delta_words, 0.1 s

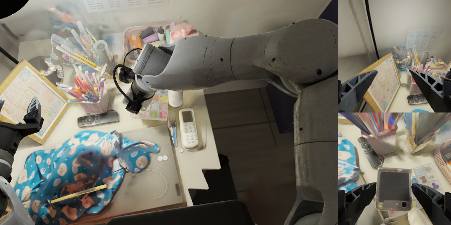R -100 747 352, -31 94 13, 38 0 93, 75. L -383 582 263, -9 34 94, 100 0 9, 78. Camera 827, 0 93 38, 100 0 0

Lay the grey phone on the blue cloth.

R left 3 up 1 near 2 tipaway 0 close 41 L right 0 tipaway 0 open 1
